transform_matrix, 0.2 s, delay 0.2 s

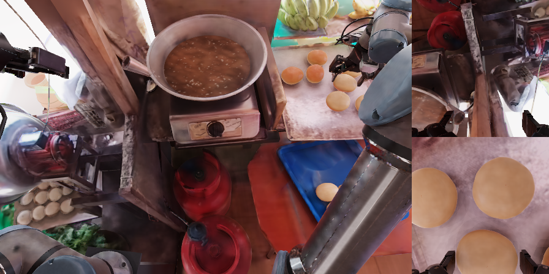R 709 -406 146, 0 0 -100, 18 98 0, 83. L 377 372 498, 46 1 -89, -3 100 0, 88. Camera 80 -1 842, 46 10 -88, 11 -99 -5
right matrix: -0.983 0.184 0.003 0.709 0.184 0.983 -0.004 -0.406 -0.004 -0.003 -1.000 0.146; gripper: 0.083
left matrix: -0.887 -0.026 0.460 0.377 -0.024 1.000 0.011 0.372 -0.461 -0.001 -0.888 0.498; gripper: 0.088

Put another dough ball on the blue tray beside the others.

right matrix: -0.984 0.176 0.002 0.708 0.176 0.984 -0.004 -0.406 -0.003 -0.003 -1.000 0.135; gripper: 0.062
